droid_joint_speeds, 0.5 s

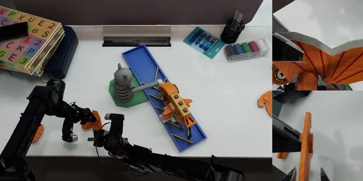R joints 66 109 67 13 18 59, 269 159 114, 60 64 -48, 19 -70 -68, 27. L joints -2 97 77 -69 41 -161, 307 178 130, -3 -66 -75, 34 70 -63, 22. Camera 5 1 938, 47 2 -88, 0 -100 -2

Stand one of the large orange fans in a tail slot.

[-0.02, 0.11, 0.10, 0.01, -0.02, -0.01, 0.70, 0.00, 0.00, 0.00, 0.00, 0.00, 0.00, 1.00]
